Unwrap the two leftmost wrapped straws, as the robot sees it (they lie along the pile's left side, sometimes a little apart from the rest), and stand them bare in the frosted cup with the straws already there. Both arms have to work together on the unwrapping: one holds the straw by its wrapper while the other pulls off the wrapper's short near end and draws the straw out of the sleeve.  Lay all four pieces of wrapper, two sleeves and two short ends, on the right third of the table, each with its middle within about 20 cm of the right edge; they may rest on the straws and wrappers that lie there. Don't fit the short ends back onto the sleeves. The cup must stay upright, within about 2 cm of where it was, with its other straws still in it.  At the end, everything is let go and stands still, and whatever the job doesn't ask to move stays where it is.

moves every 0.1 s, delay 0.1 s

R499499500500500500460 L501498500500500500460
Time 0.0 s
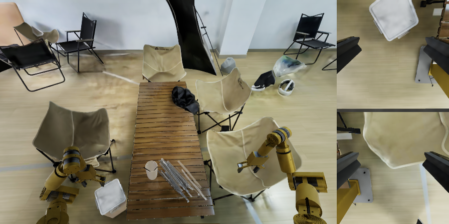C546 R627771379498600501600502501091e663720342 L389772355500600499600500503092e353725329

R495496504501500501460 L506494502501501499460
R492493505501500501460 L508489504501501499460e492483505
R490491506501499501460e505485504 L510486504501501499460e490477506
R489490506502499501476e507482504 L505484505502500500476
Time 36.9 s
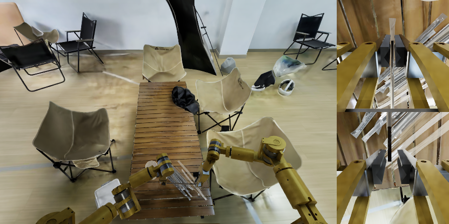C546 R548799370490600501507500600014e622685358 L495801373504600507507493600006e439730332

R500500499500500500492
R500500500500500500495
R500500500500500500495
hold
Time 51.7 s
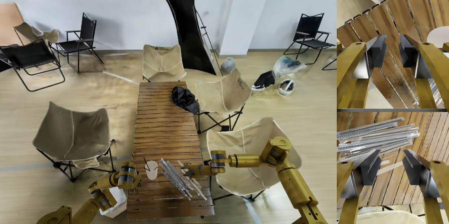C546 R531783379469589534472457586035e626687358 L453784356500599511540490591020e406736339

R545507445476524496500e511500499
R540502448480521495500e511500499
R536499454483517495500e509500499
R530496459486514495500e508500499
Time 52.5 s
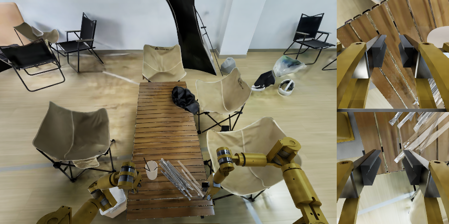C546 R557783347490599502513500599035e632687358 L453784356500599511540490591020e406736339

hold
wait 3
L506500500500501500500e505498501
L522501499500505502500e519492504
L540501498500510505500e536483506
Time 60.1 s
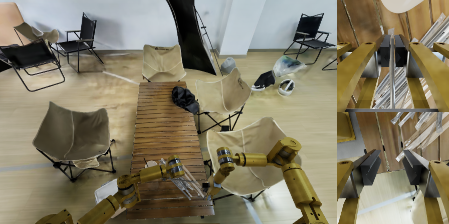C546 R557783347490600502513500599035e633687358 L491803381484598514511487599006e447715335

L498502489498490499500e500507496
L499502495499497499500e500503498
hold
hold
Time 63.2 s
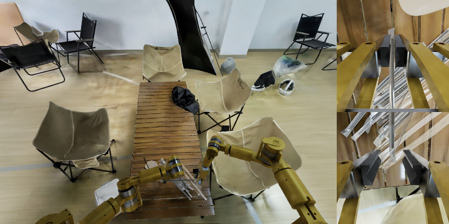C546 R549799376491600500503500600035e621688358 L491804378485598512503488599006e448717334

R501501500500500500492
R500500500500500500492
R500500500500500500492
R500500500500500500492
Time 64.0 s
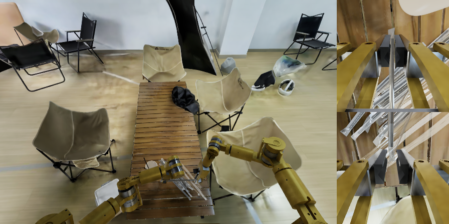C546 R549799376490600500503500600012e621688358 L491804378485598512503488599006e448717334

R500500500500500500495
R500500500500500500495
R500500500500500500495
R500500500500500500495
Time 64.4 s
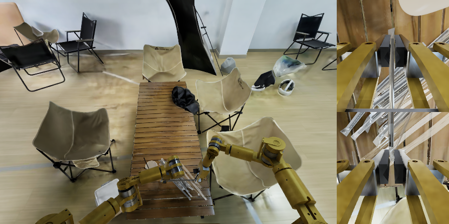C546 R549799376490600500503500600006e621688358 L491804378485598512503488599006e448717334

R500500500500500500495
R500500500500500500506
hold
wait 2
R514498500e512498500
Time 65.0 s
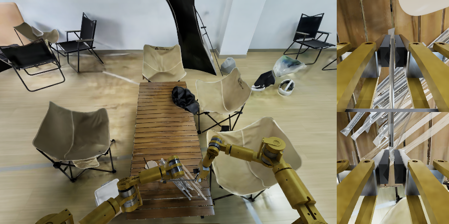C546 R549799376490600500503500600006e624688358 L491804378485598512503488599006e448717334

R538494500e537495499
R545493500e543495497
R526496501e524497498
R507499501
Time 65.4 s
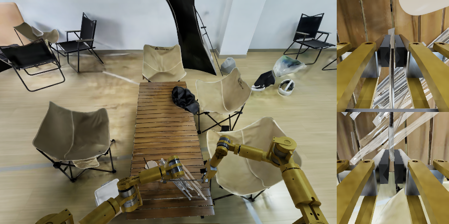C546 R562797376490600500504500600006e633687358 L492804378485598512502488599006e448717334

hold
hold
hold
R500499500500500500509
hold
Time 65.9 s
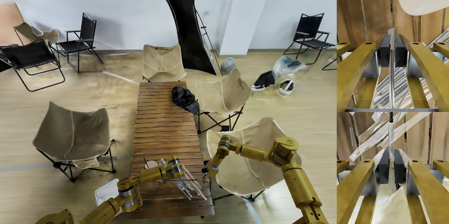C546 R562797376490600500504500600006e635686357 L492804378485598512502488599006e448717334

hold
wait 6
R508499500e506499499
R522497500e520497497
R526496500e523497496
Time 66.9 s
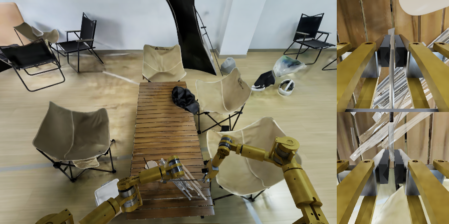C546 R565796376490599500503500600006e637686357 L491804378485598512503488599006e448717334

R516498501e513498497
R505500501
hold
hold
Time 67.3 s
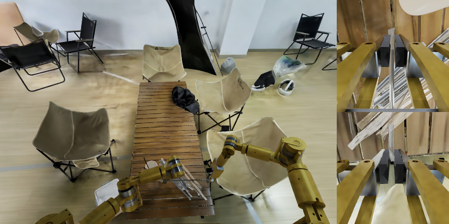C546 R569796376490599500503500600006e640687356 L491804378485598512503488599006e448717334

hold
R495511491e494507501
R483534472500500499500e484524502
R473550454e476538502
R473542454e478533500
R487520474e490516499
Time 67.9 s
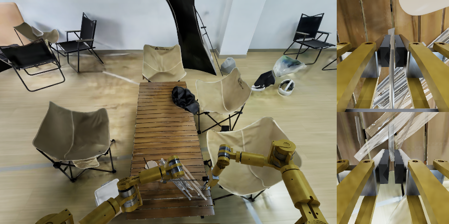C546 R562811362492600500504500600006e636694357 L491804378485598512503488599006e448717334

R497505493
hold
hold
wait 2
R500500500500500501530
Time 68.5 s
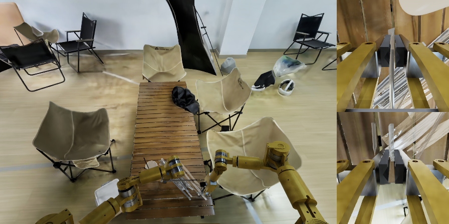C546 R560812360491600500503500600006e633697357 L491804378485598512503488599006e448717334

R500500500500500501530
R501500500500500500521
R500500500500500500505
hold
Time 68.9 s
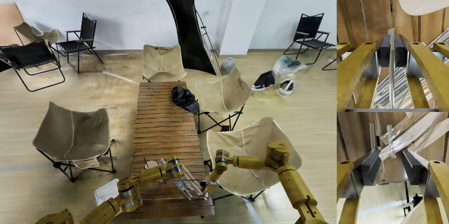C546 R560812361491600500503500600035e635696357 L491804378485598512503488599006e448717334

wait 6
R507491510e503492501
R520469532500500499500e513475501
R529450549e521463500
R522454542e518468498
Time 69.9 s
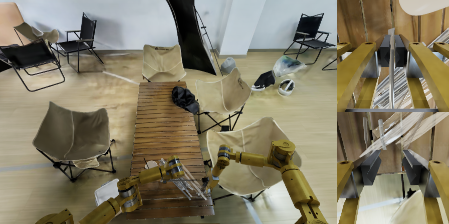C546 R567802370491600499501501600035e638691357 L491804378485598512503488599006e448717334

R510477521e510484498
R502494506
hold
hold
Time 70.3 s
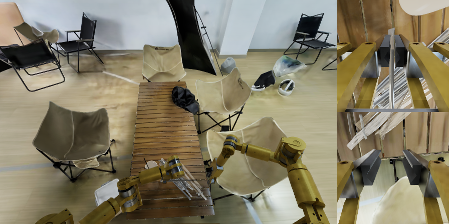C546 R569795376490600501504500600035e638686357 L491804378485598512503488599006e448717334

hold
R488502502e489502502
R459507504e461506506
R437511501e439509506
R443509496e446508502
R471504495e474503500
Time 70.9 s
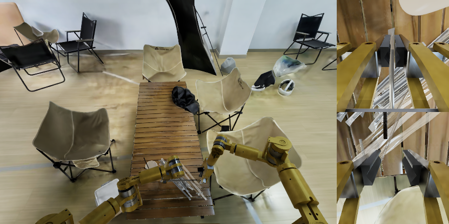C546 R550799377491600500503500600035e626687358 L491804378485598512503488599006e448717334

R491501497
hold
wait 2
R500500500500500501494
R500500500500500501494
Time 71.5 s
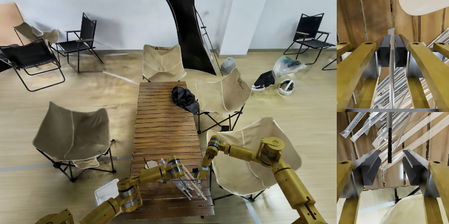C546 R548799376490600500503500600034e620688358 L491804378485598512503488599006e448717334

R501500500500500500489
R501500500500500500489
R500500500500500500489
R500500500500500500489
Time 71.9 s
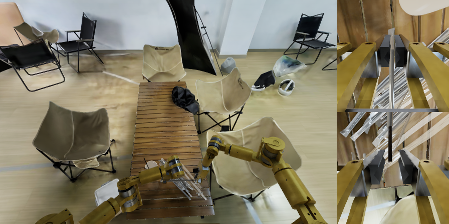C546 R549799376490600500503500600018e621688358 L491804378485598512503488599006e448717334

R500500500500500500490
R500500500500500500492
R500500500500500500495
R500500500500500500495
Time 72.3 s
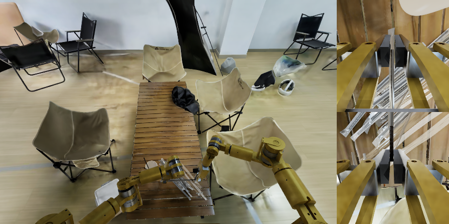C546 R549799376490600500503500600003e621688358 L491804378485598512502488599006e448717334

hold
hold
hold
R500500500500500500504
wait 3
R504500499e503501500
R516499499498500500500e516503500
R532497499497500500500e532505499
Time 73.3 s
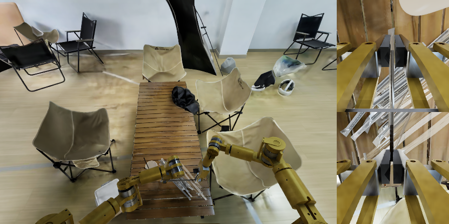C546 R551798376490599499503501600003e626689358 L491804378485598512502488599006e448717334

R546496500497501501500e548506496
R558494500e559506492
R566492500499501501500e566505486
R569489500e567504480
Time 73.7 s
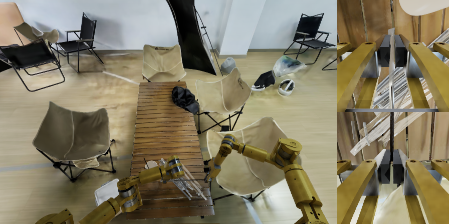C546 R572796375489599496502504600003e645691355 L491804378485598512502488599006e448717334

R570488499501502500500e564503475
R567488498e559501472
R559490498502502499500e549499472
R547492498503502499500e537498477
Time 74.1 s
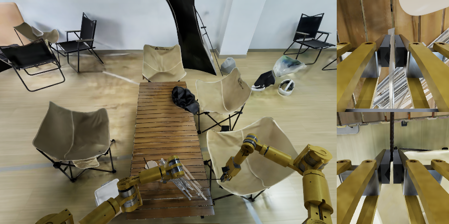C546 R598791375489599498503502600003e666691346 L491804378485598512502488599006e448717334

R529495498e522499484
R513498499e509500494
R503500500
hold
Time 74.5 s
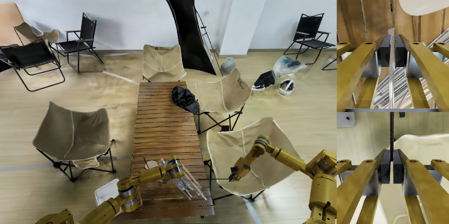C546 R606790374489599500504500600003e674691341 L491804378485598512502488599006e447718334

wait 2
L505500504502504500500e502500499
L520500514509517500500e501505497
L539501518516533501500e498512494
L555504508519543501500e496517492
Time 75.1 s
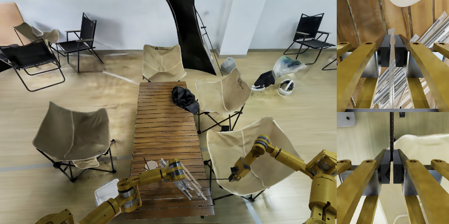C546 R606790374489599500504500600003e674691341 L500803384490596527527476593006e447720333

L561508489518546502500e495519492
L554511474514541503500e496517492
L535510474508527502500e498511494
L513505487502510501500e499505498
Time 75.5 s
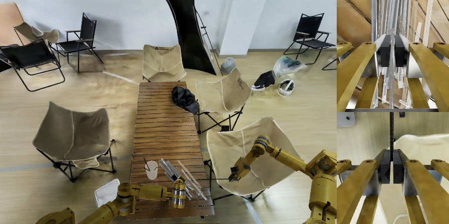C546 R606790374489599500504500600003e674691341 L523806377510588547572461558006e446725330

L501502497
L500500500
hold
hold
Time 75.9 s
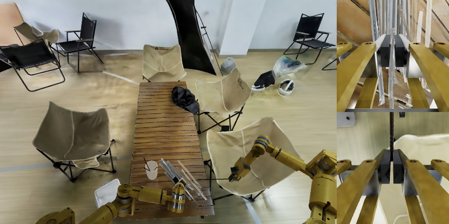C546 R606790374489599500504500600003e674691341 L522807377509588547573462557006e446726329

L500500500500500500515
L500500500500500500515
L500500500500500500512
hold
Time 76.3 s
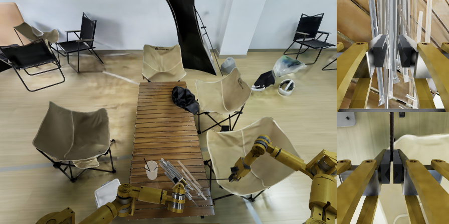C546 R606790374489599500504500600003e674691341 L522807377509588547573462557019e446726329

hold
hold
hold
L500497499
L499493498
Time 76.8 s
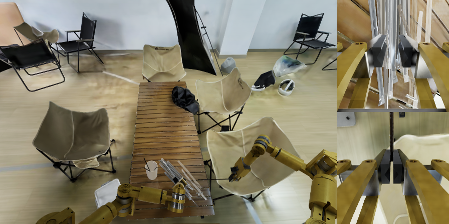C546 R606790374489599500504500600003e674691341 L522807377509588547573462557019e446726330

L498490498
L498488498
L499492498e498492507
L500497500e498493506
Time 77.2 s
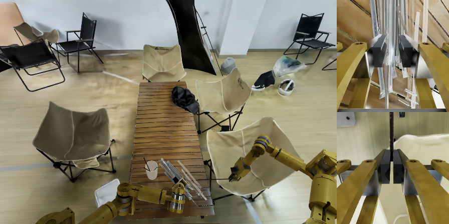C546 R606790374489599500504500600003e674691341 L522803375510588546573462557019e446725331

L499499503
hold
hold
hold
